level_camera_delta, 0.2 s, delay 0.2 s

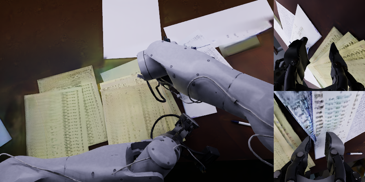R 142 800 257, 34 94 9, 91 -35 22, 28. L 153 788 108, 48 74 47, -46 67 -58, 39. Camera 834, 0 96 27, 100 0 0

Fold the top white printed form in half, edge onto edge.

R499451499514497517533 L470477493500500500529
